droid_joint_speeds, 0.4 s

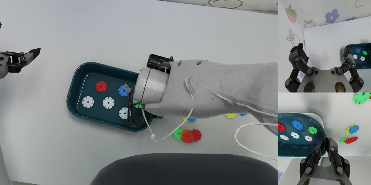R joints 23 -97 -54 -90 114 38 -1, 335 -6 59, 0 1 -100, -21 -98 -1, 7. L joints 83 -84 -117 -118 61 -35 -69, 458 347 219, 79 -21 -57, -27 -96 -2, 121. Camera 187 30 1020, 19 1 -98, 5 -100 0

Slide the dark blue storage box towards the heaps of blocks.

[0.03, 0.06, -0.03, -0.07, -0.03, -0.03, 0.00, 1.00, 0.00, 0.00, 0.00, 0.00, 0.00, 0.00, 0.00, 0.00]
